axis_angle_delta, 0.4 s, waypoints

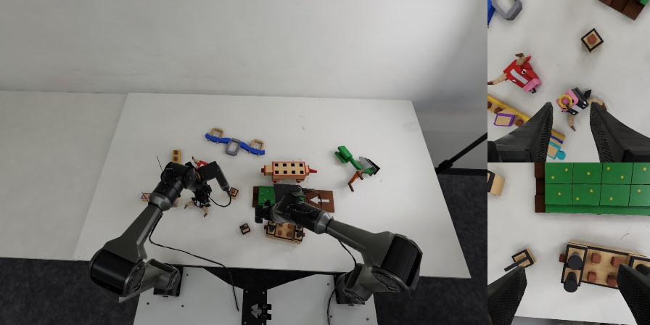R 196 -50 121, 20 8 -98, 3 -100 -8, 90. L 281 190 165, 29 -13 -95, -85 -49 -19, 36. Camera -81 34 996, 48 3 -88, 4 -100 -1

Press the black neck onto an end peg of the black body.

right position: -0.6 -1.6 0.3; rotation: -0.15 -0.02 0.99 27.7; gripper: 9.1
left position: 0.0 0.0 0.0; gripper: 3.4
